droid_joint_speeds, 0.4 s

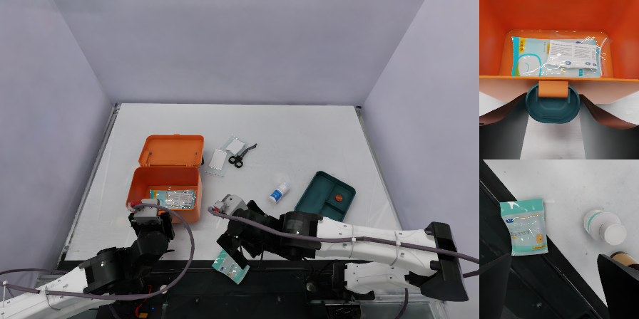R joints 75 74 60 -43 13 20, 105 -20 143, 36 44 -82, 78 -63 0, 85. L joints -62 21 15 -31 -57 -34, 186 232 106, 94 0 -33, 1 -100 2, 49. Camera -96 9 839, 56 -2 -83, -2 -100 2

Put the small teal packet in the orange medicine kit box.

[0.27, 0.14, -0.29, 0.46, 0.13, 0.10, 0.00, -0.01, 0.01, 0.00, 0.00, -0.01, -0.01, 0.94]
